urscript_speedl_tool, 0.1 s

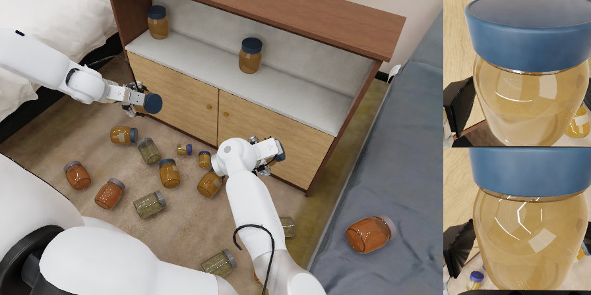R 169 806 581, 38 74 55, 35 44 -83, 86. L -268 815 831, 37 76 54, -20 63 -75, 86. Camera 1171, 2 80 61, 100 -3 0

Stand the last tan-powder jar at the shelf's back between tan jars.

speedl(in_tool([0.157, -0.048, -0.028, 0.17, 0.41, -0.46]), a=5) # right
rq_move(89) # right
speedl(in_tool([0.107, -0.118, -0.030, 0.25, 0.27, -0.60]), a=5) # left
rq_move(88) # left
